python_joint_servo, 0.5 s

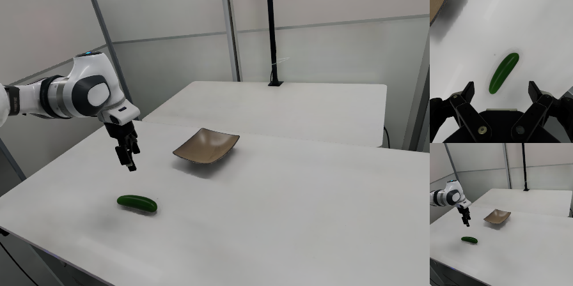R joints 9 -6 9 -119 0 115 67, 508 165 194, 2 2 -100, -76 -65 -3, 89. Camera 119 -535 677, 63 57 -53, 57 -80 -18
arm.servo_j([0.160, -0.110, 0.148, -2.079, 0.004, 2.010, 1.162])
arm.gripper.move(0.089)

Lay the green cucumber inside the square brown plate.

arm.servo_j([0.169, -0.068, 0.208, -2.211, -0.006, 2.157, 1.664])
